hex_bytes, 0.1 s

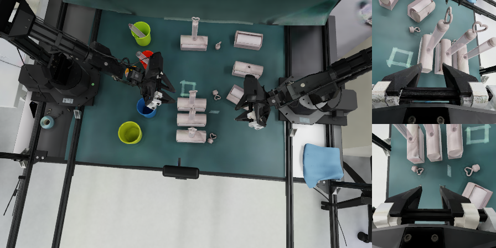R 192 781 197, -61 78 -13, 7 22 97, 35. L -40 779 263, 79 58 -18, 2 -32 -95, 40. Camera 901, 1 98 20, 100 -1 0

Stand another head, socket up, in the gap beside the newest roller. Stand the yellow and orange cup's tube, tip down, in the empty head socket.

7A88287E57AE7CE8257387EA7F57E081F7C07B7637
